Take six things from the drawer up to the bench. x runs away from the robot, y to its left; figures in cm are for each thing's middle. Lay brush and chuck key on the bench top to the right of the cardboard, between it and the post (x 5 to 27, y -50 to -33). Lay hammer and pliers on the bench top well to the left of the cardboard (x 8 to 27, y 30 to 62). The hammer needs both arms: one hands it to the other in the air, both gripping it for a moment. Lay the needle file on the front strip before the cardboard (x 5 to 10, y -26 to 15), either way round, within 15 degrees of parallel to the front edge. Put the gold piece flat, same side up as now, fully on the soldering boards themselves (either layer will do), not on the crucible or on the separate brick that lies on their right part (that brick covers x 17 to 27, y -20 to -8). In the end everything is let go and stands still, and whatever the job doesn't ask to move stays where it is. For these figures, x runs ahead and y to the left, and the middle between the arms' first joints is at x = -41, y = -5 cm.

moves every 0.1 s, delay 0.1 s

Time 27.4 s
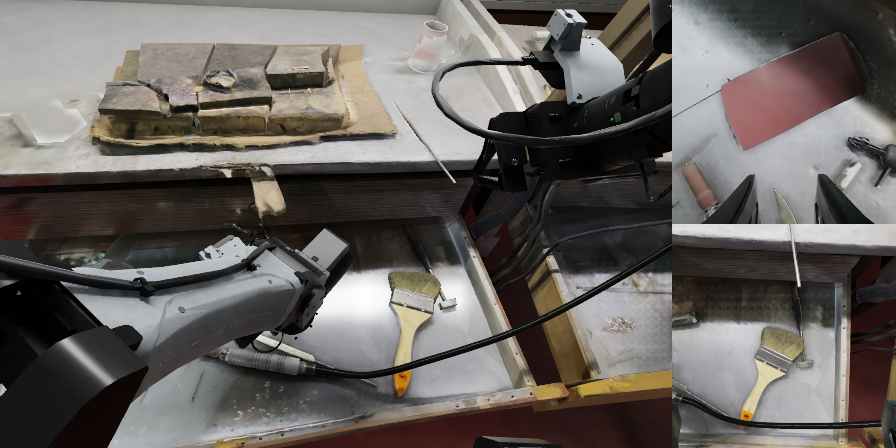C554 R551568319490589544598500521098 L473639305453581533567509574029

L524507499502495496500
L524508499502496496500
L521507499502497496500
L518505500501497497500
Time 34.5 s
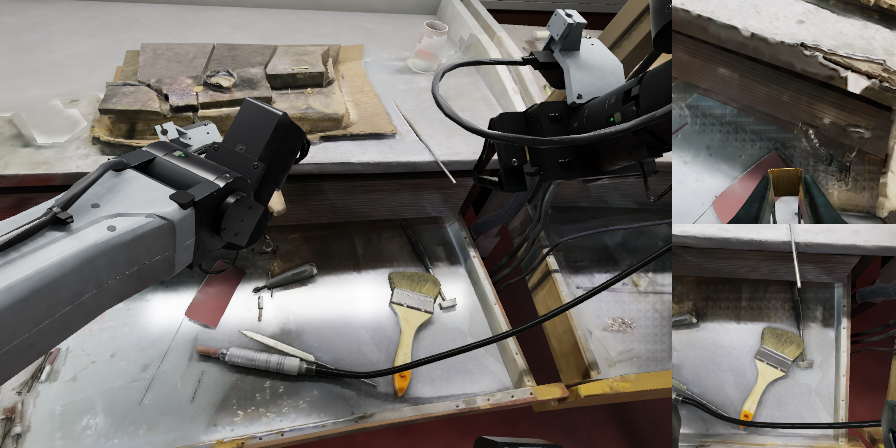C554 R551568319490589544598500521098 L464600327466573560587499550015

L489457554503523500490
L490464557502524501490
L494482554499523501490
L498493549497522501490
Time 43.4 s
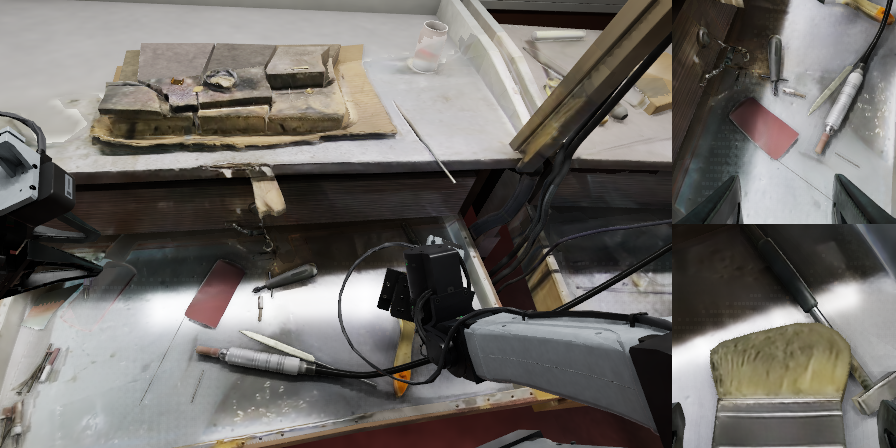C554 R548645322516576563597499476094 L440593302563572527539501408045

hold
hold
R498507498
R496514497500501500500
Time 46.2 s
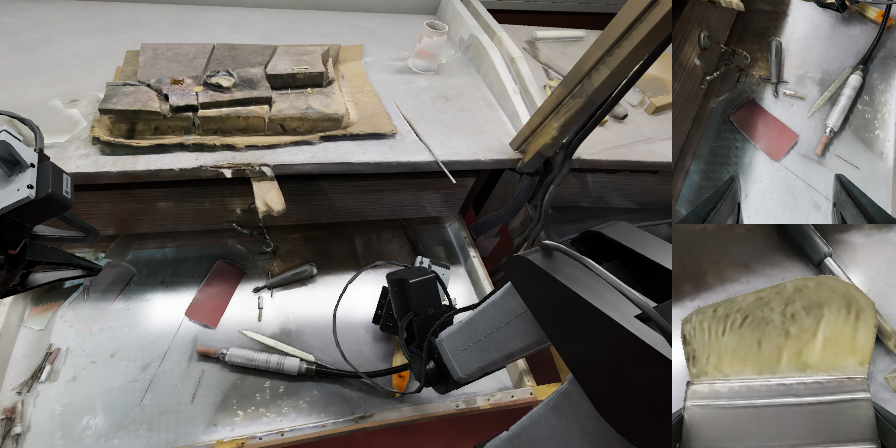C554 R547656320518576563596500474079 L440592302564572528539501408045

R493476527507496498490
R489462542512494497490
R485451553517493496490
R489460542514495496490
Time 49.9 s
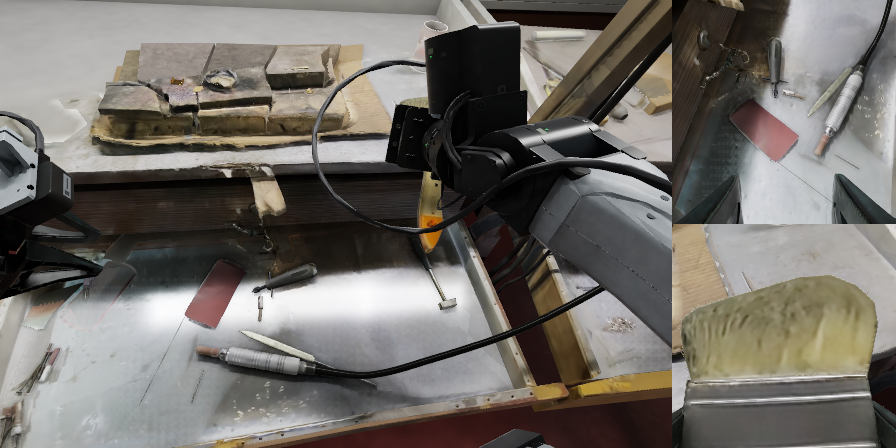C554 R538580349516558580599495484079 L440593302564572528539501408045

R500509528493494500490
R502510532492494500490
R507511540491495501490
R503514528492495501490
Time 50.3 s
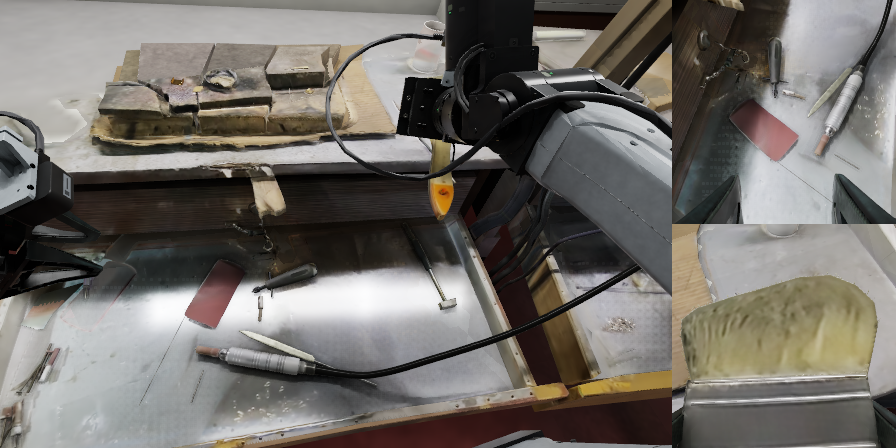C554 R542578360515560578599494486079 L440593302564572528539501408045

R502515528493494501490
R504515531493494501490
R508516539492495501490
R504519528492495501490
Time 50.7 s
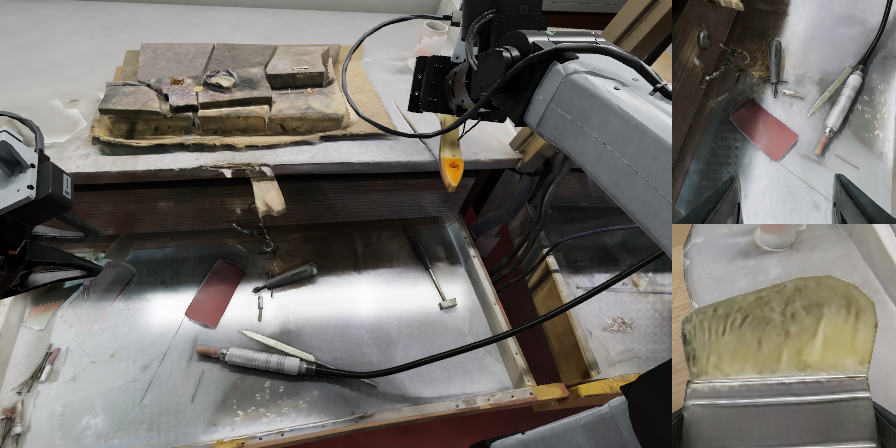C554 R547578370514563577599494487079 L440593302564572528539501408045

R504521528492495502490
R507522530492495502490
R512523537492495502490
R507525526492495502490
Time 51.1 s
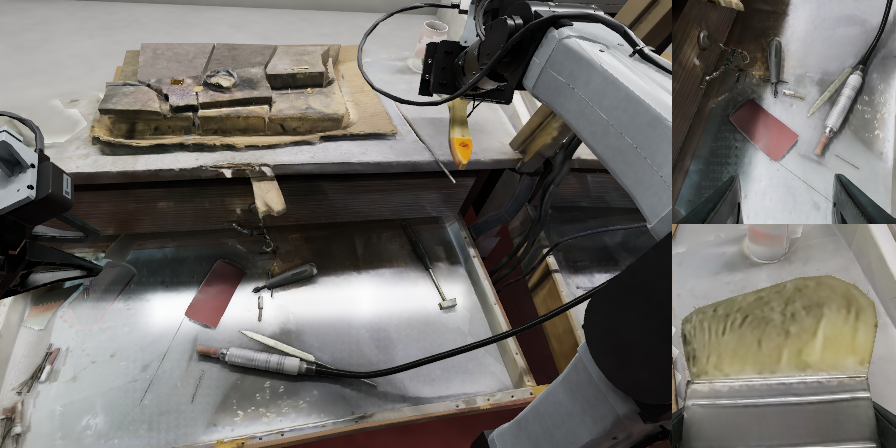C554 R552579380513566574599494488079 L440593302564572528539501408045

R506528526492495503490
R507528528492494503490
R512531534492494503490
R508532524492495503490
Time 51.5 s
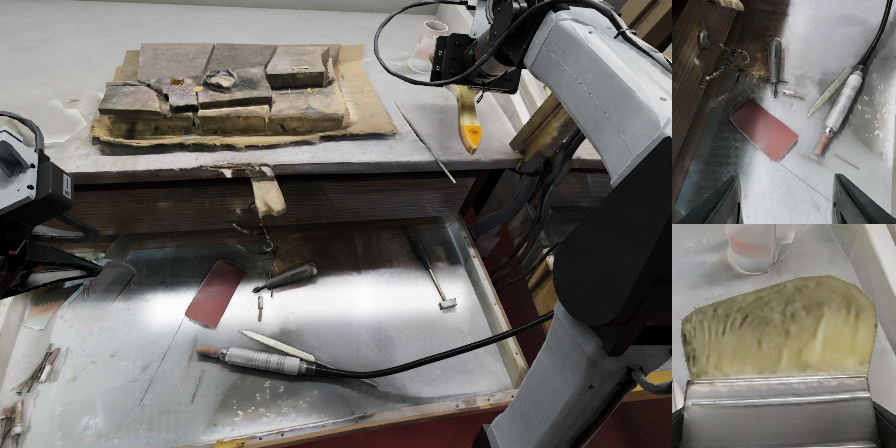C554 R558583390511569572599494490079 L440593302564572528539501408045

R506535521492494504490
R504534520492494505490
R505534521493494505490
R505536518492494504490
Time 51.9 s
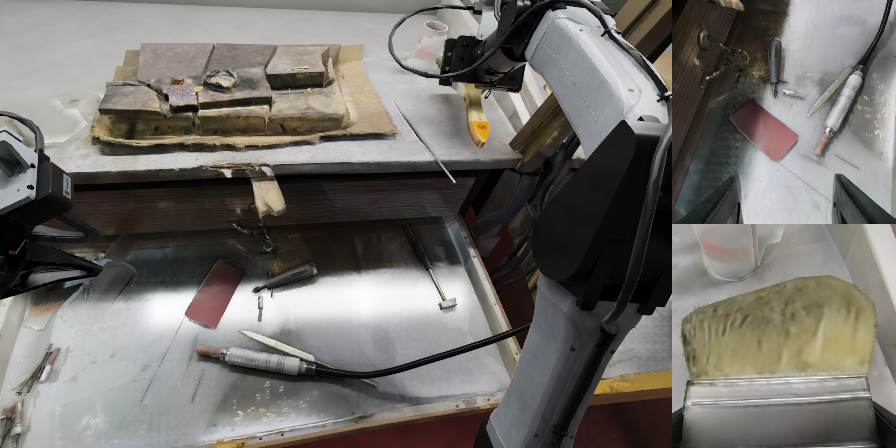C554 R563588397509571569600495492079 L440593302564572528539501408045

R500532512493494504490
R497530509494495504490
R495529506494495504490
R495530505494495504490
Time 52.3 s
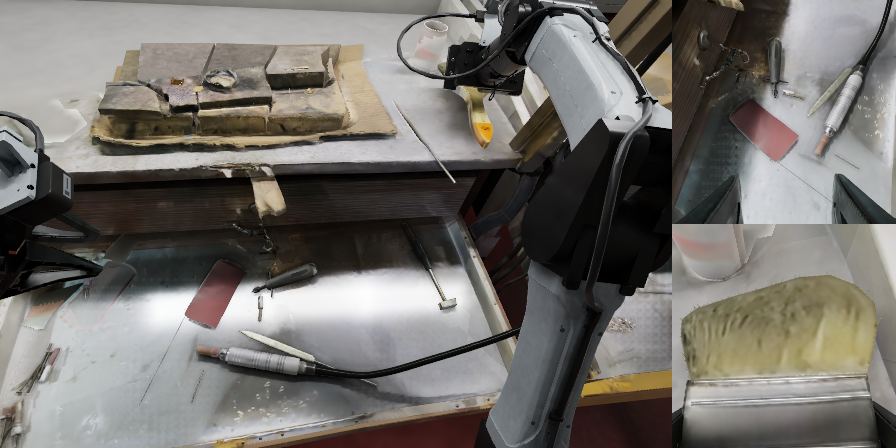C554 R566592401507573568600496494079 L440593302564572528539501408045

R495532503494496504490
R496531503494496504490
R496531503494496503490
R496533504494496503490
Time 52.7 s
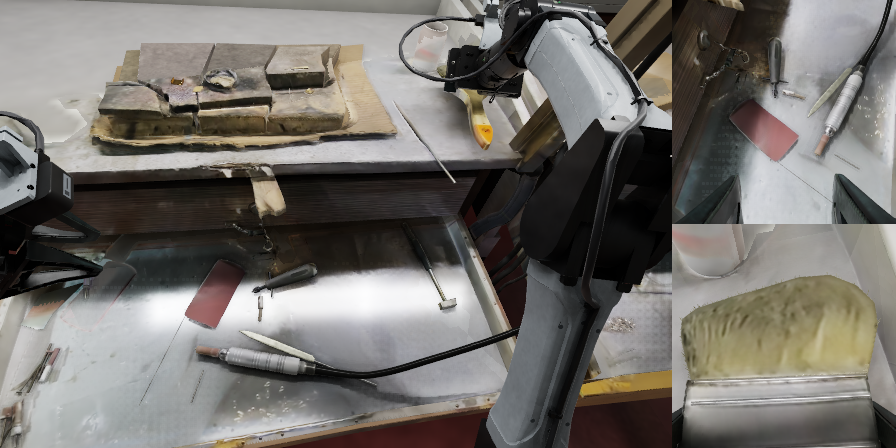C554 R567595402505574567600497495079 L440593302564572528539501408045

R496532504495497503490
R495527504496497504490
R494525502495497504490
R494526500494497503490
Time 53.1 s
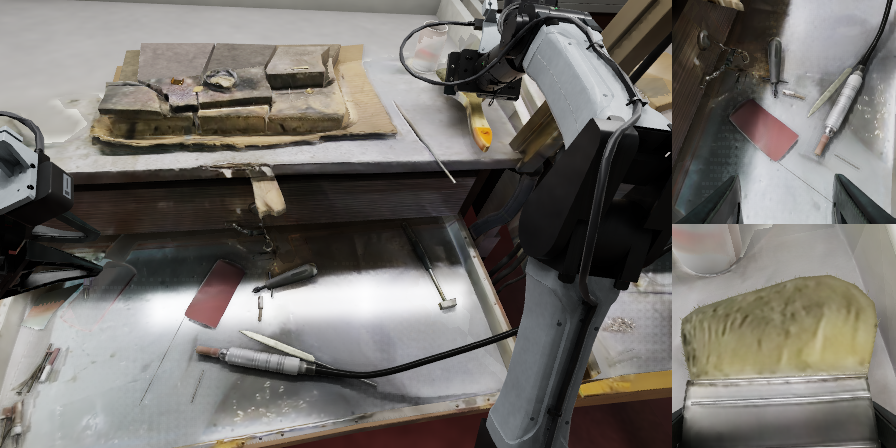C554 R567596403504574567600498496079 L440593302564572528539501408045

R493526500494497503490
R494525500495498503490
R493524500495498503490
R494522500495498503490
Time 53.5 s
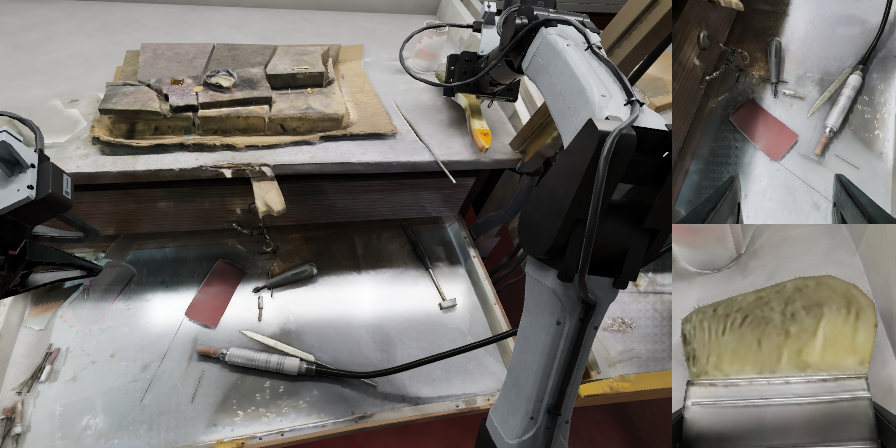C554 R567598403503575566600498497079 L440593302564572528539501408045

R495516499496498502490
R497508498
R498503499
R499503499
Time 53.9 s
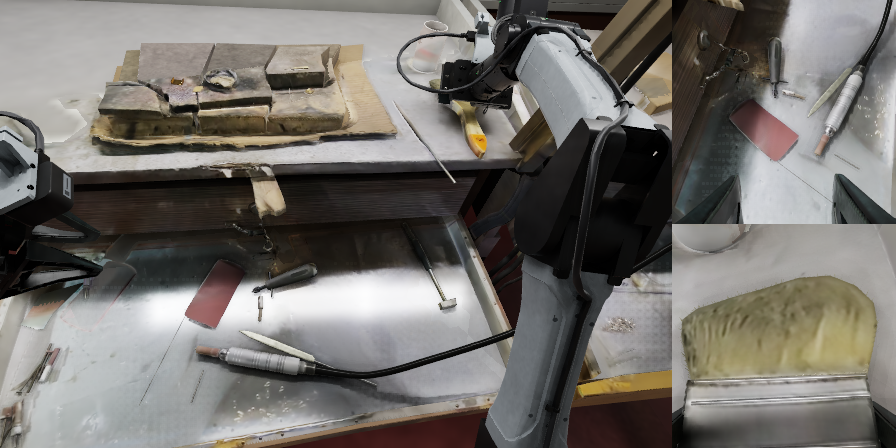C554 R566602403501577564600500499079 L440593302564572528539501408045

R499503499
R500502500
hold
hold
R500501500500501500515
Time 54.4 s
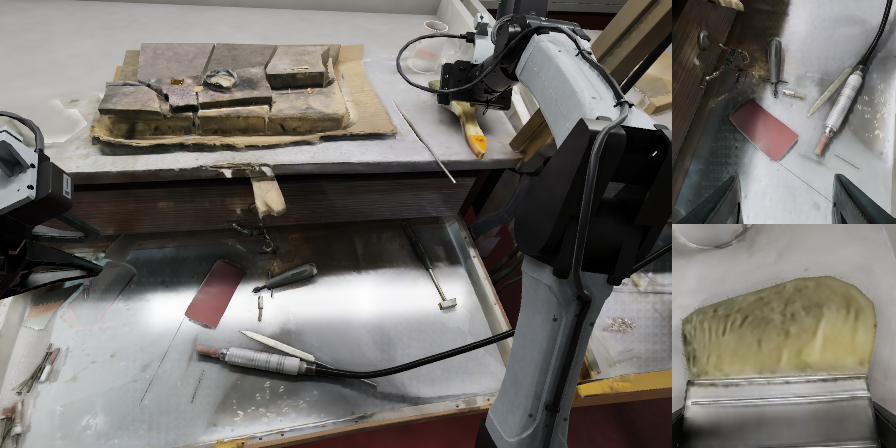C554 R566602403500577564600500499079 L440593302564572528539501408045

R500501500500501500515
R500501500500501500513
hold
R500498500
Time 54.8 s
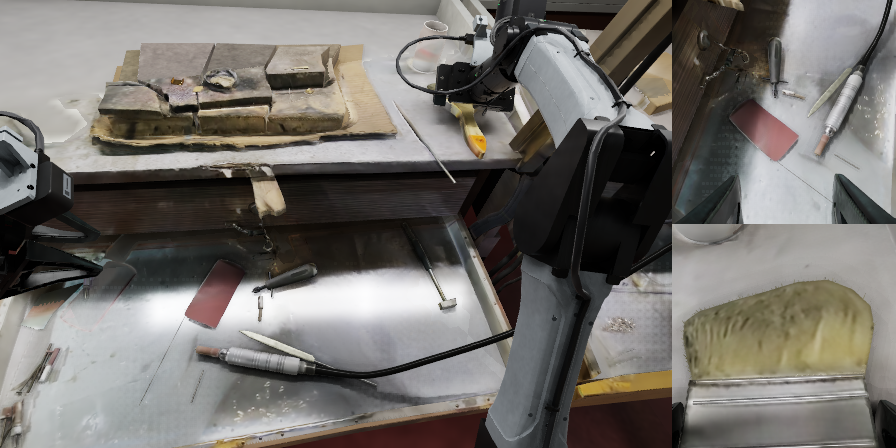C554 R566603403500578563600500499093 L440593302564572528539501408045

R500498500
R501489499501500499500
R501480499
R498464496506494497500
R496451496511488494500
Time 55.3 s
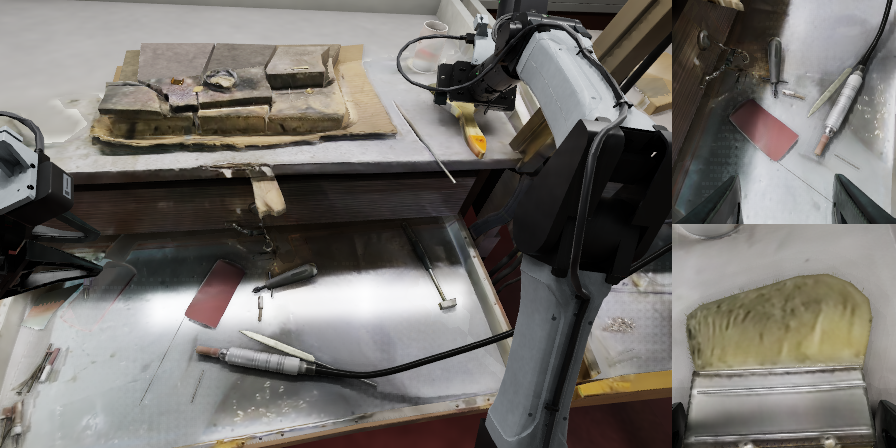C554 R566602402500578562600500499093 L440593302564572528539501408045

R491456490514483492500
R487454485517479492500
R483460479517477492500
R481469477516476493500
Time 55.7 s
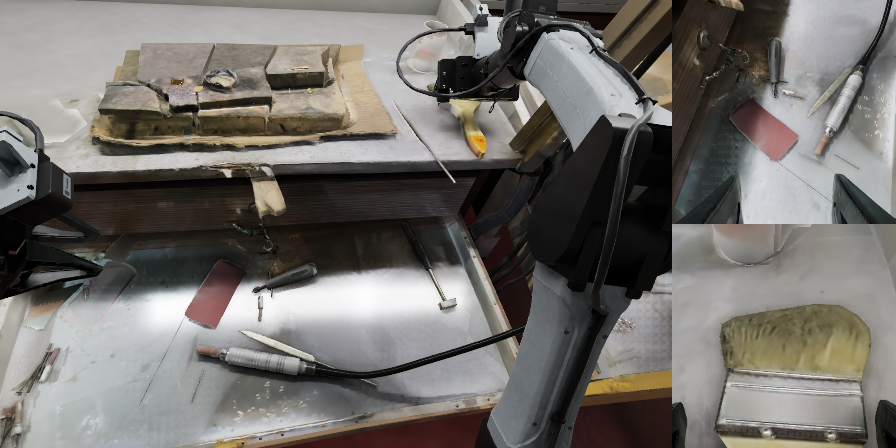C554 R563596401495571570599494513093 L440593302564572528539501408045

R479478475514475493494
R478483473513474494494
R475483468513473495489
R473481463513472496492
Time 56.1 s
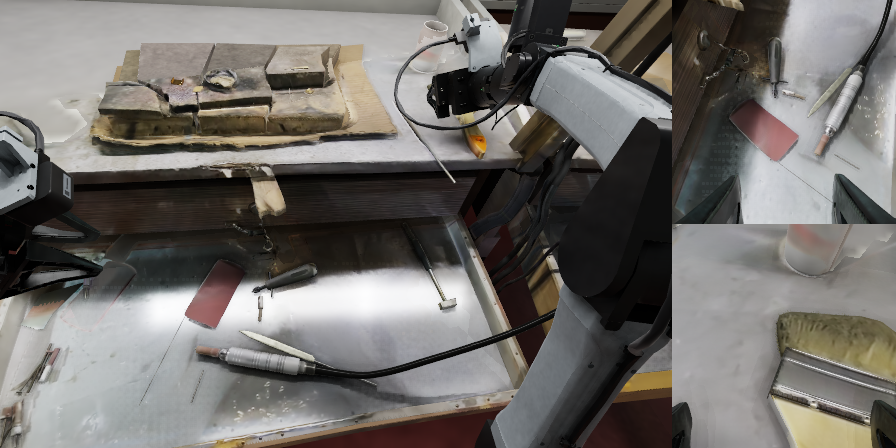C554 R556595394482563576593486534086 L440593302564572528539501408045

R473479458512474496484
R473478456510475496487
R476479459509478496494
R478480459507480496485
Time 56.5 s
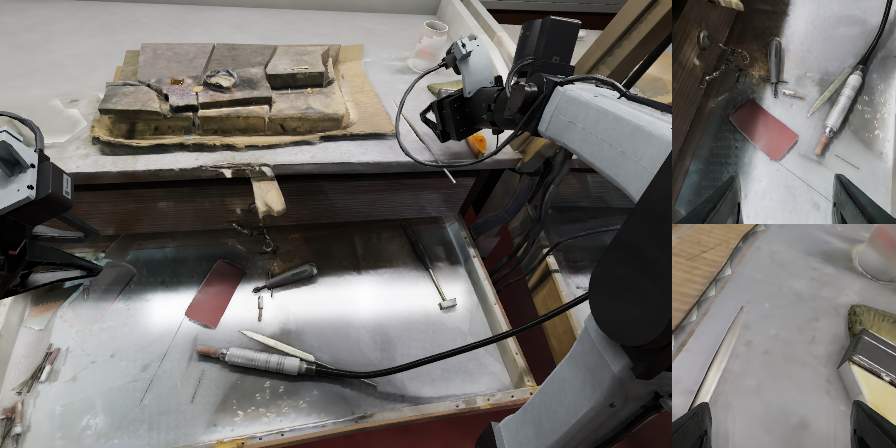C554 R548595382466559573582482553068 L440593302564572528539501408045

R478484456505482496485
R478486453503483496493
R483485465504487497500
R483487466504488497489
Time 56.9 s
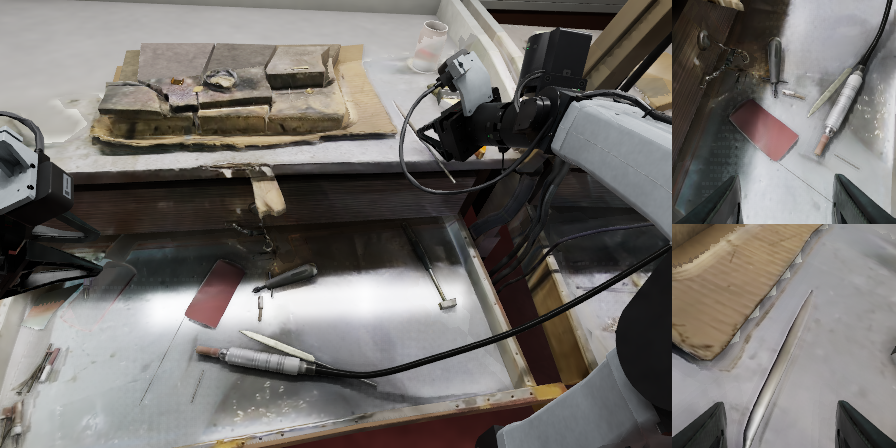C554 R543594369457561567573479565054 L440593302564572528539501408045

R481492461502487496489
R477495454500486496494
R482490466502488497500
R482492467502488496500
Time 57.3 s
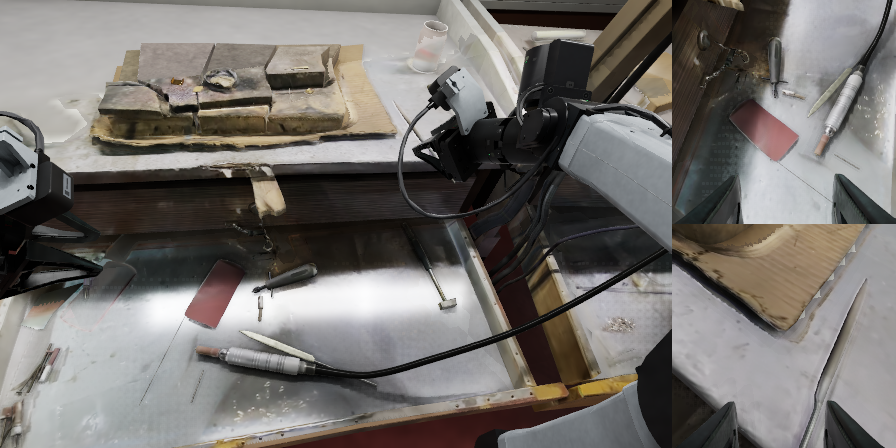C554 R539595358453564561566480572043 L440593302564572528539501408045

R481498463501488496500
R477502456500487495500
R483497467502489496500
R483501470502489496500
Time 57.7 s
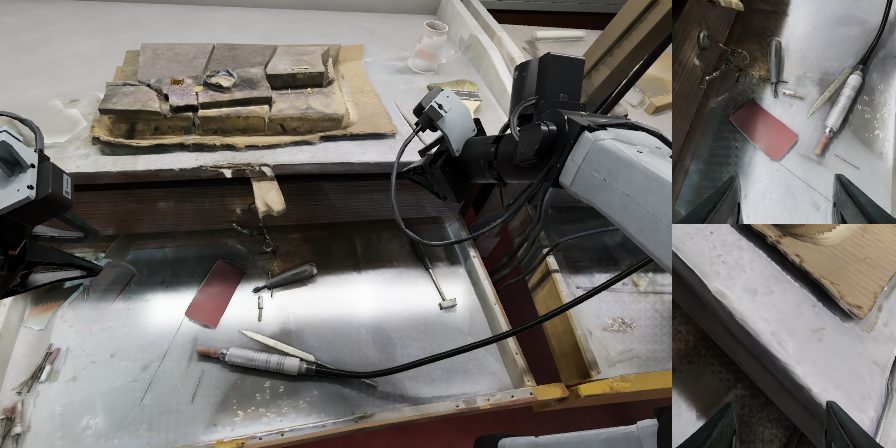C554 R533598347450568553558480579043 L440593302564572528539501408045

R482509469502488495500
R478516462500486494500
R485509472501489495500
R486512477502489495500
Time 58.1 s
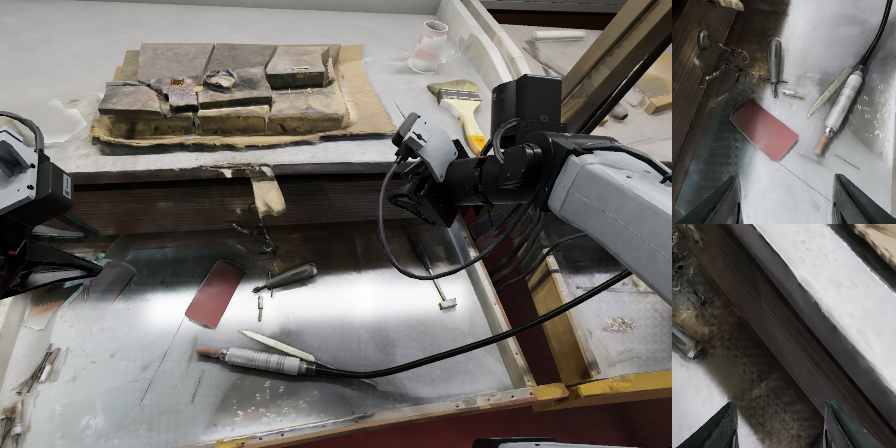C554 R527603338447572546548480586043 L440593302564572528539501408045

R484518478503487495500
R479526475503485494500
R485516483504488496500
R485518486504488496500
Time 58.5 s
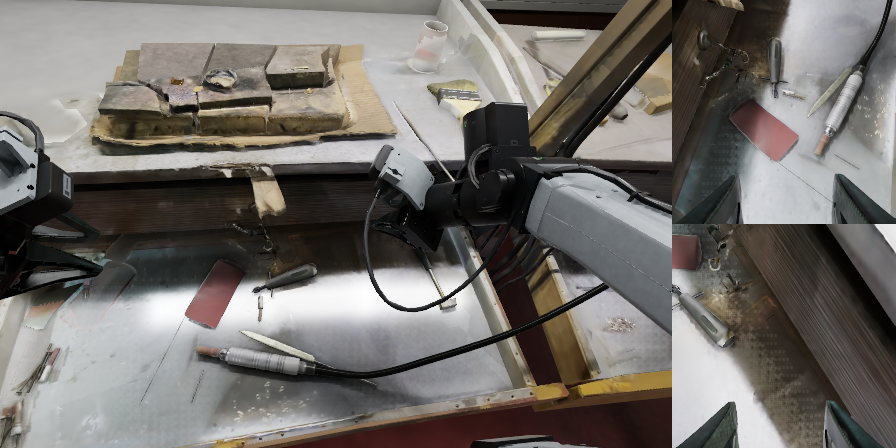C554 R522611331445575538536480591043 L440593302564572528539501408045

R483523489504487496500
R479533485502485495500
R486527488501489496500
R485527489501489496500
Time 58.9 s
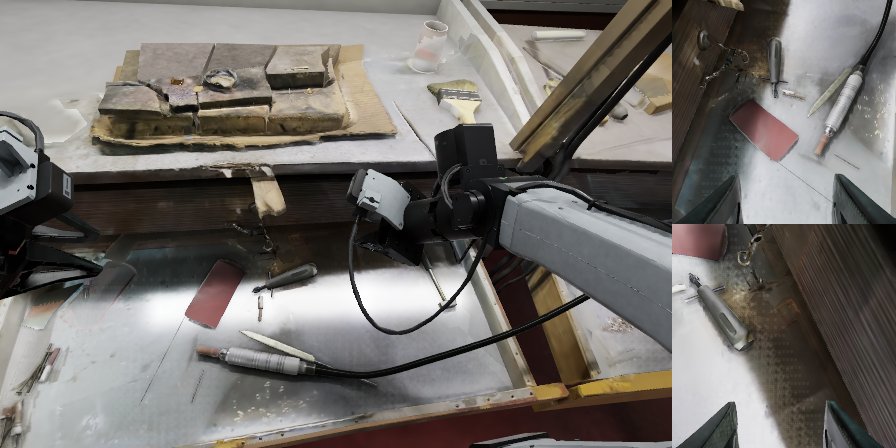C554 R516618328444576533524477594043 L440593302564572528539501408045

R481528491502487496500
R476536488501484495500
R484528488501488496500
R482524491501487496500
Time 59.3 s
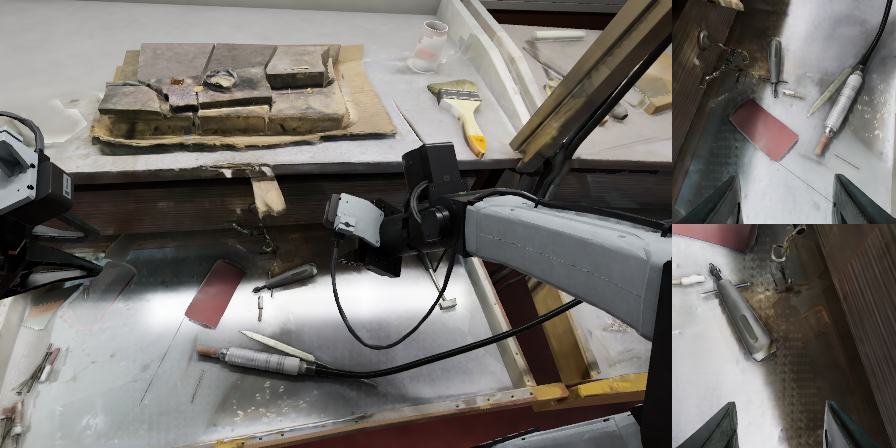C554 R510628325443578526511477597043 L440593302564572528539501408045

R477523494502486496500
R473525495501485495500
R479514500503488497500
R480504508505489498500
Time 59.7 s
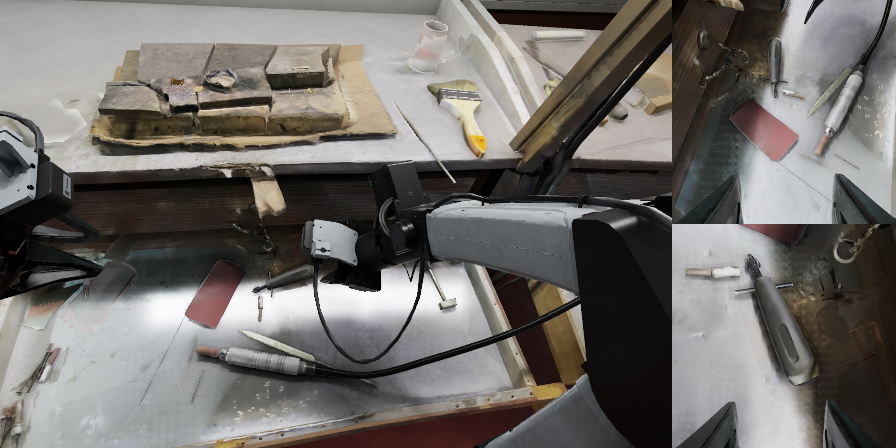C554 R504638321444582515498481598043 L440593302564572528539501408045

R481500511506490499500
R480501509505490499500
R484501506503491499500
R486500506503493499500
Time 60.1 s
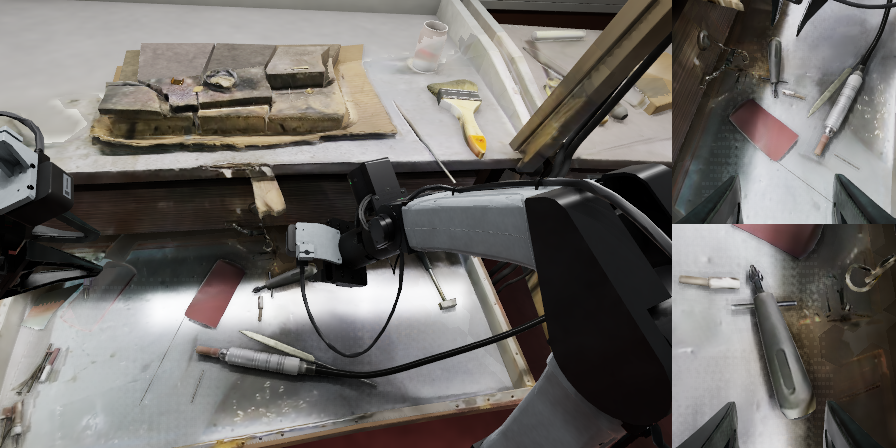C554 R499641323445583512489479597043 L440593302564572528539501408045

R488499505503494499500
R489500503502494499500
R489500503502494499500
R490500503502494499500
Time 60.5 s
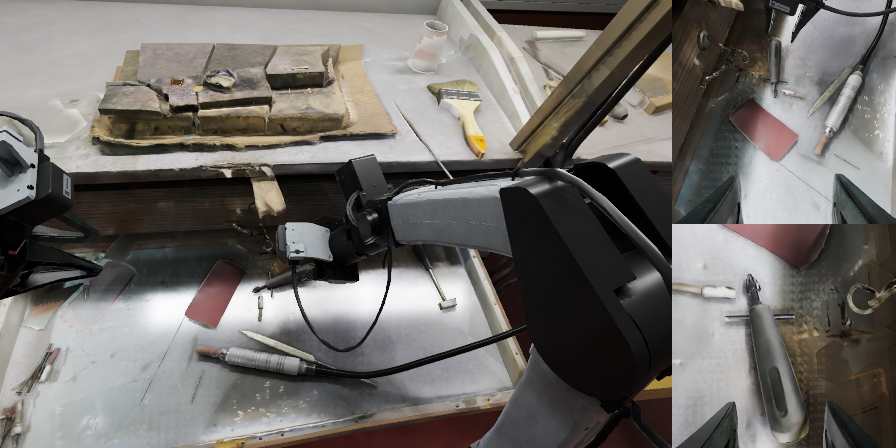C554 R496642324445583509484479596043 L440593302564572528539501408045

R491499503502494500500
R493497502502496500500
R495496501502497500500
R496496501502497500500
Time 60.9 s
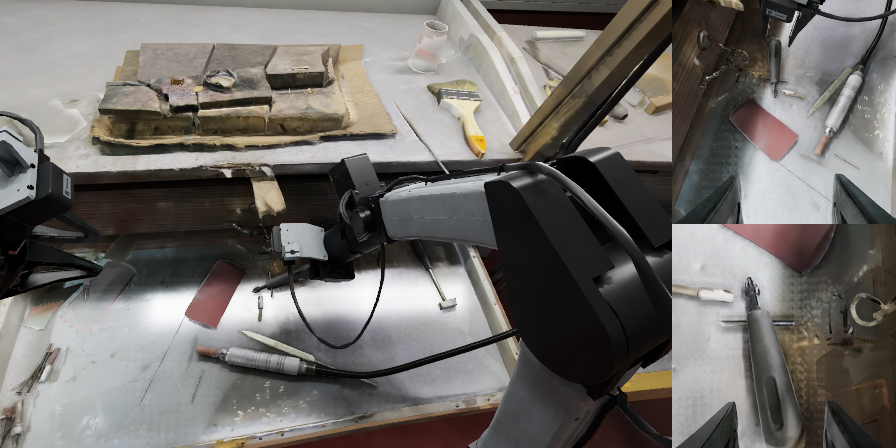C554 R494644324446584508481479596043 L440593302564572528539501408045

R496495501502497501500
R496495501502497501500
R497496501
R498497500
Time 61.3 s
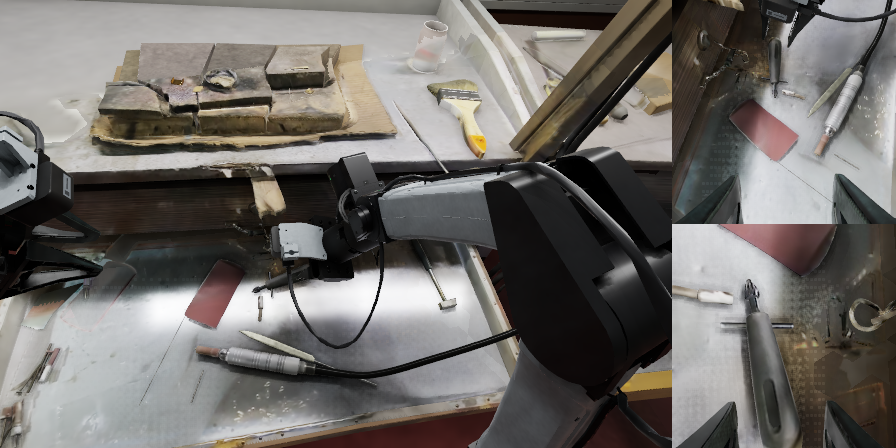C554 R494643325446584508480478595043 L440593302564572528539501408045

R498498500
R499498500
R499498500
R499498500
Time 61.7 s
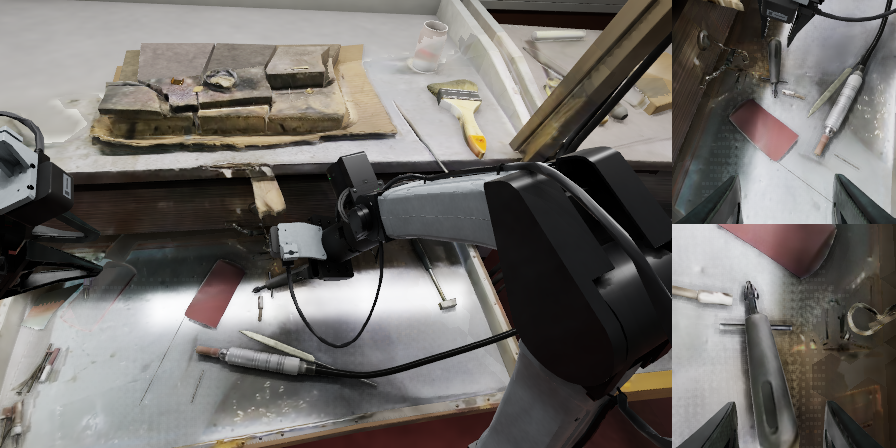C554 R494643325446584508478477595043 L440593302564572528539501408045

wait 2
R497506499500501499500
R494514499500502498500
R494519499500502497500
R498524499499504495500
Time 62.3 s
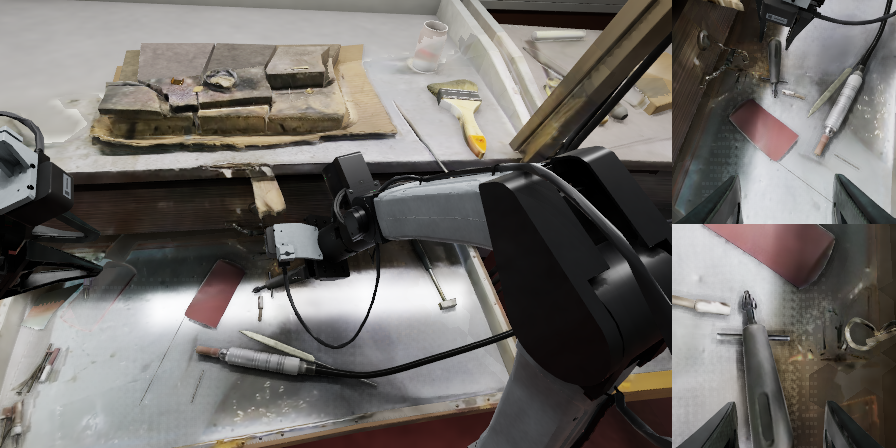C554 R491643325445583508477475594043 L440593302564572528539501408045

R502519500499505495500
R504514499499505496500
R505511499499504497500
R506510498498504497500
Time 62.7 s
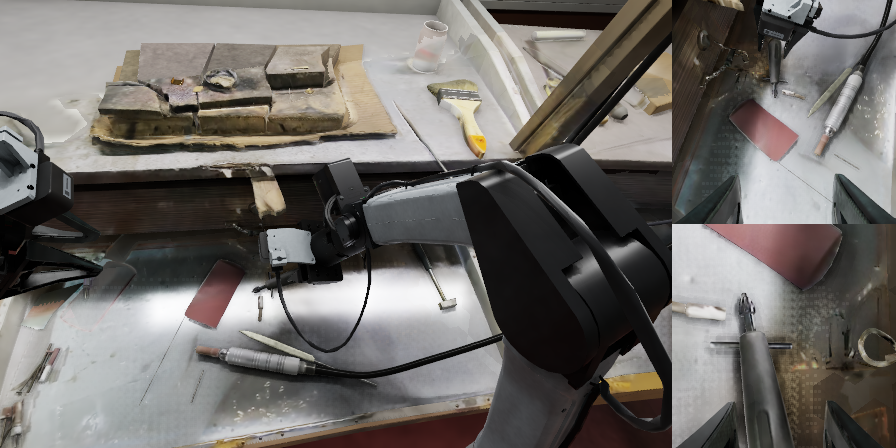C554 R490646325446584509477475594043 L440593302564572528539501408045

R506510498498503497500
R506510498498503497500
R505514498498503497500
R504517498499502498500
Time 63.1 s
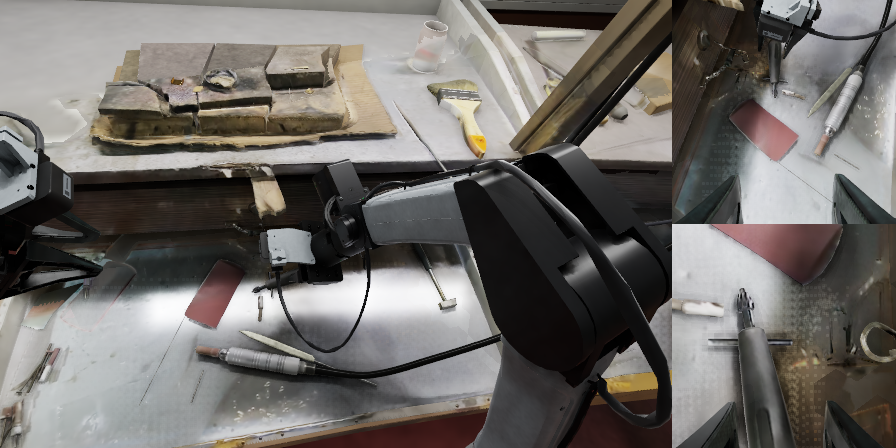C554 R490648325447585510479476595043 L440593302564572528539501408045

R503521498
R502524497
R502518497
R502512496
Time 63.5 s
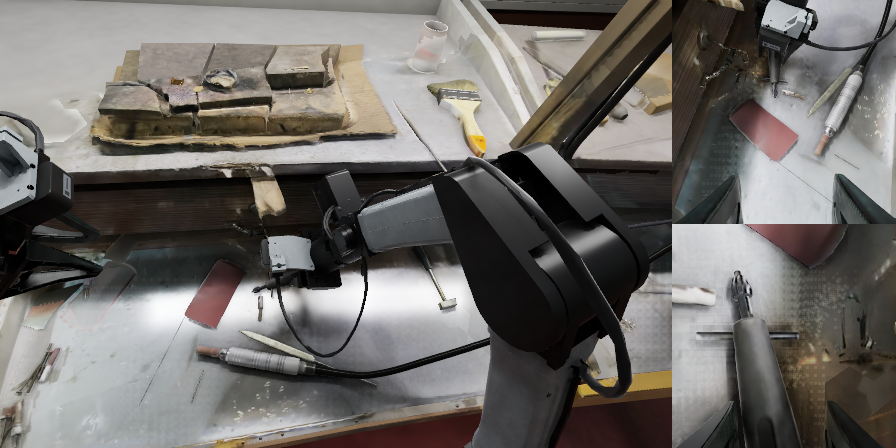C554 R491654326448585510480476595043 L440593302564572528539501408045

R501503497
R501500498
R501500498499500500460
R501500498499500500460
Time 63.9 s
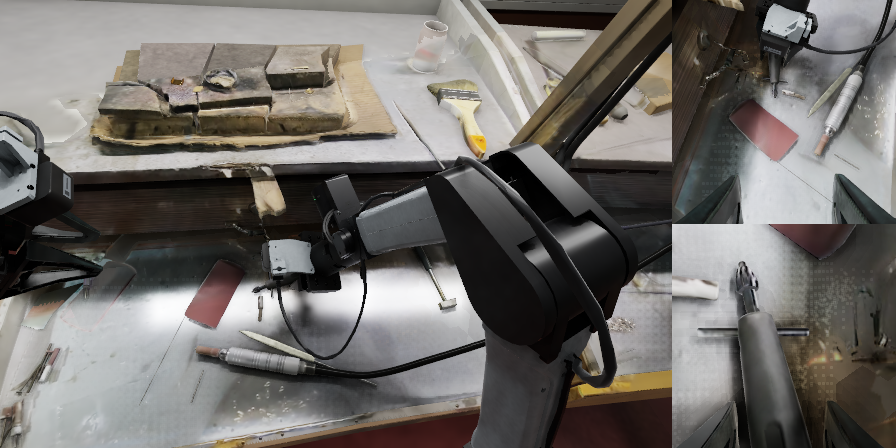C554 R491655325449585510480477595034 L440593302564572528539501408045

R501500497499500500477
R501500497499500500477
R501500497499500500477
R504496496499502500490
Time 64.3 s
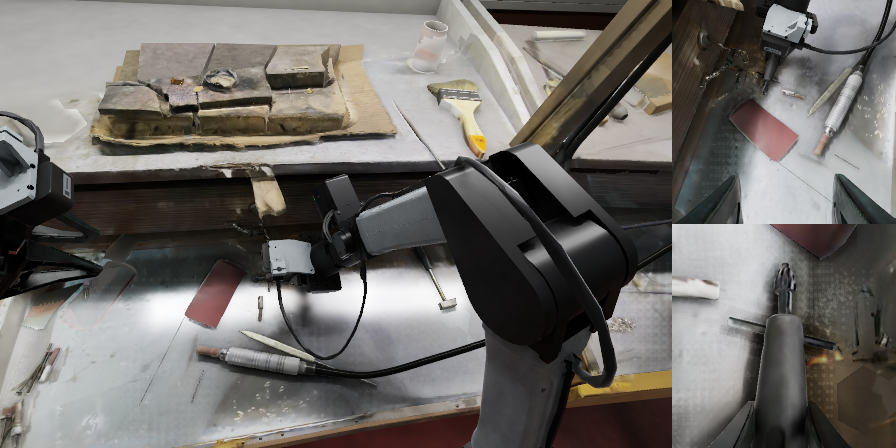C554 R491655325449585510480477595024 L440593302564572528539501408045

R508491494500503500490
R515480492500507500490
R520471492501511501490
R523459496502514502490
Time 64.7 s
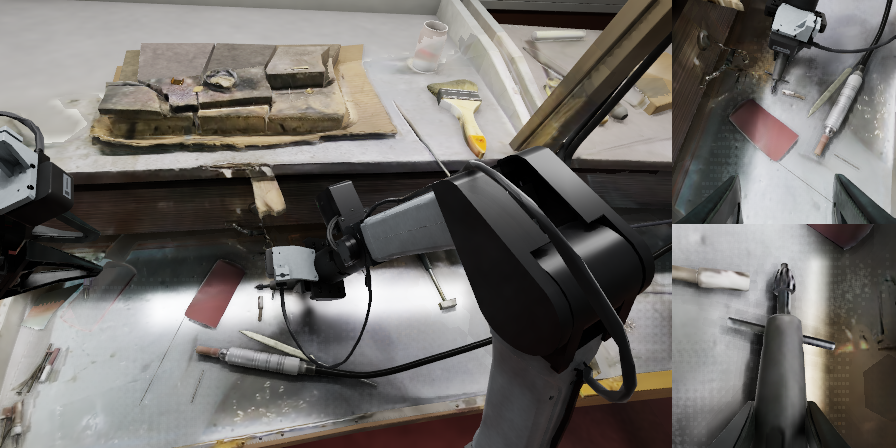C554 R494655321450586509482480596024 L440593302564572528539501408045

R526452502503517503490
R519463506503513502490
R510478507503508501490
R505491504502504501490
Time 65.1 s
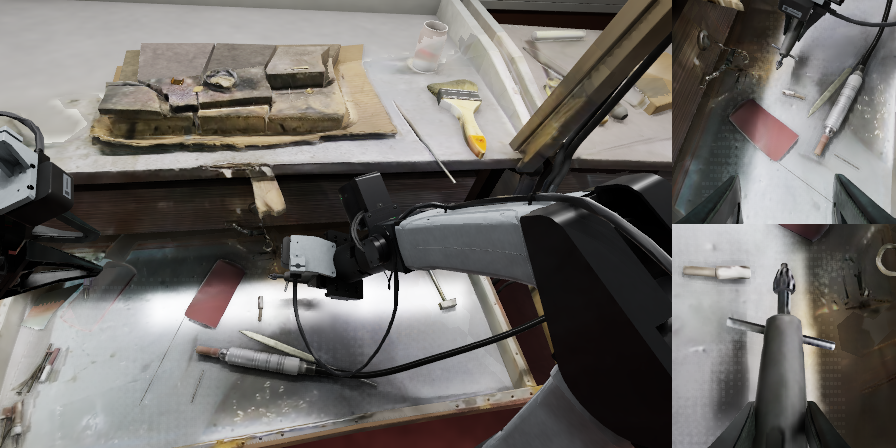C554 R500644320450585516495479598024 L440593302564572528539501408045

R504493503
R503492504
R502490506503501501490
R502491505503501501490
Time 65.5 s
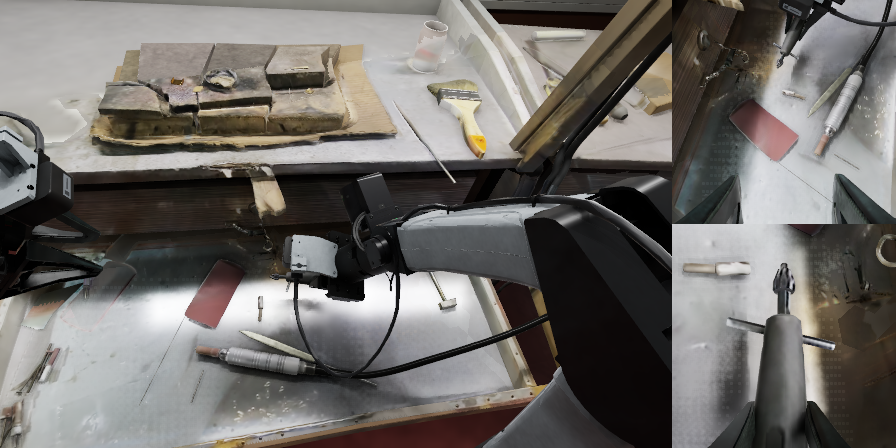C554 R500644319451586516497479598024 L440593302564572528539501408045

R501493504
R500496502
hold
hold
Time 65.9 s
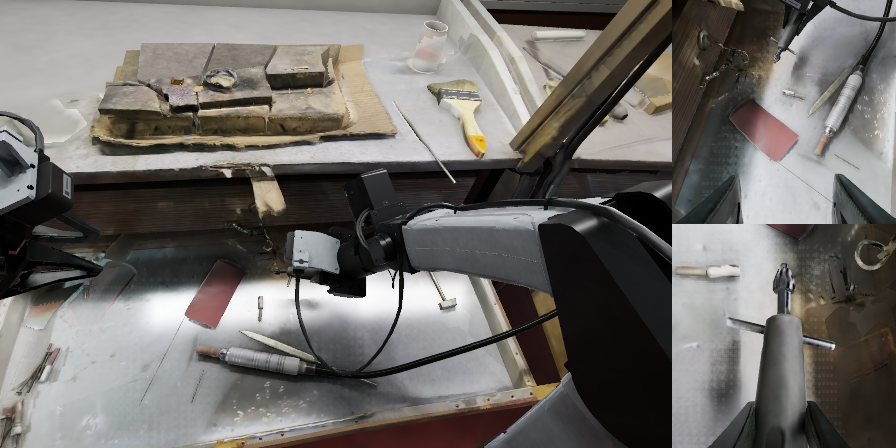C554 R501642321451585519498477597024 L440593302564572528539501408045

hold
R508488500500504500490
R516476500500509501490
R525457504501515502490
R530448506500520502490
R532444509500522502490
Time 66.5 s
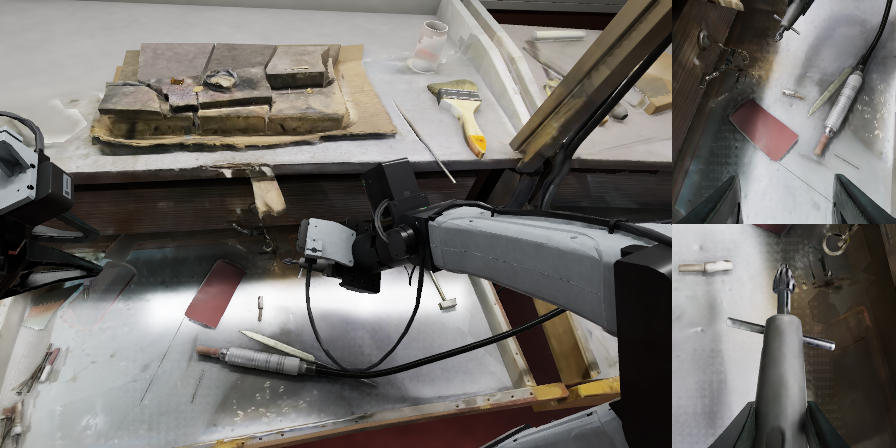C554 R507633320453585523508478597024 L440593302564572528539501408045

R530438516502524503490
R529434522504525503490
R529434524504525503490
R531438528503526502490
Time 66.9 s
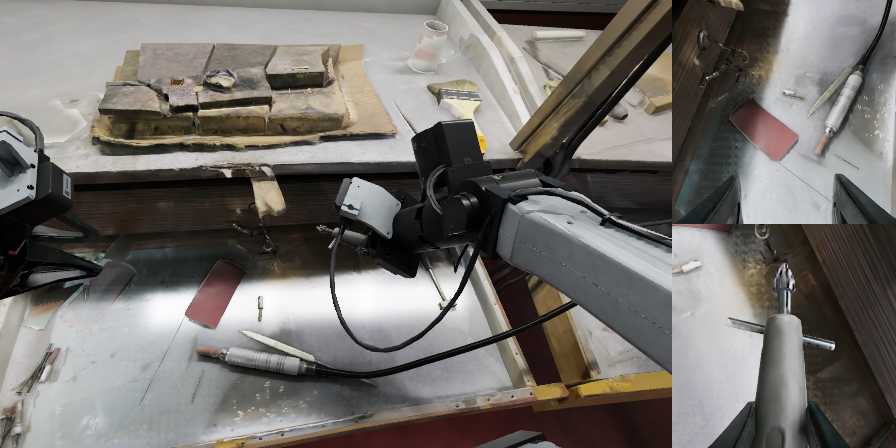C554 R518613322459585534532479592024 L440593302564572528539501408045

R533441532502526501490
R535448539502527501490
R535455544502527500490
R532474545499525499490
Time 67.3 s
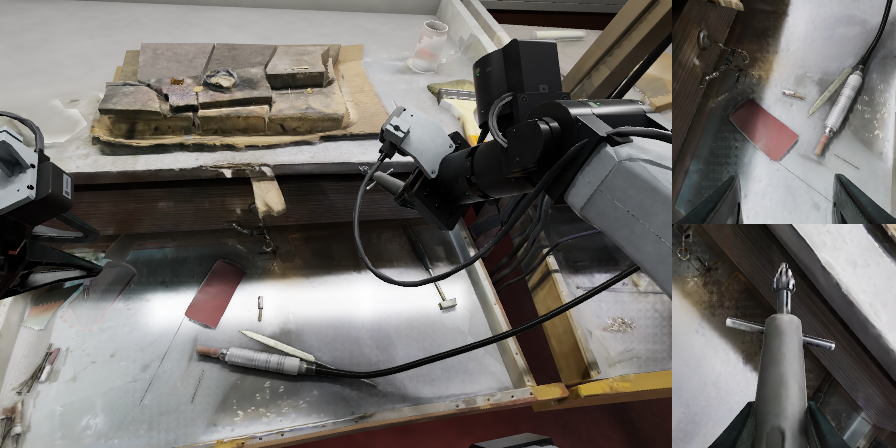C554 R529593332468583547556476579024 L440593302564572528539501408045

R528487544497523499490
R524493540497520499490
R522498541497520498490
R522501543497520498490
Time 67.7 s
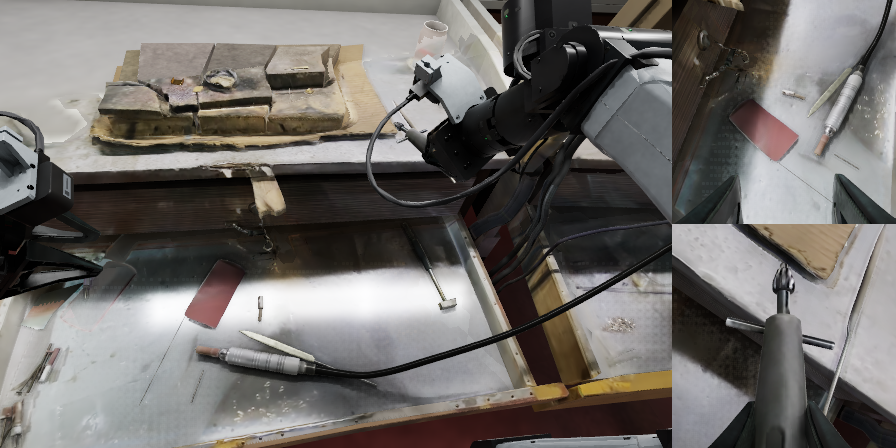C554 R538587345480583552572477565024 L440593302564572528539501408045

R521505543497519498490
R521511543496519498490
R521515543496519498490
R520517542496518498490
